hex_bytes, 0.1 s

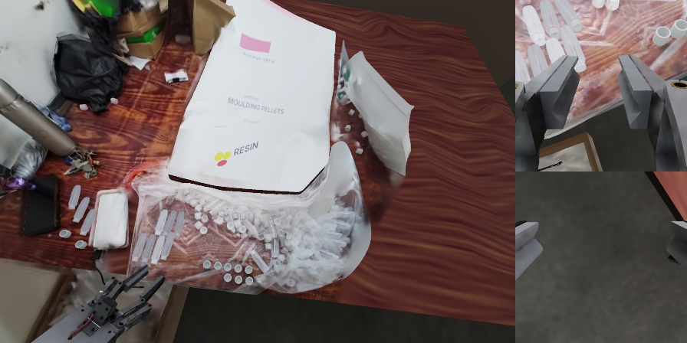R 365 503 -187, 1 96 29, 72 -21 66, 83. L -186 574 23, 37 69 63, 86 0 -51, 30. Camera 651, 8 88 47, 100 -9 0

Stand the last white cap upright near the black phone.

80080080080080080000083793586876E7F7890ACE
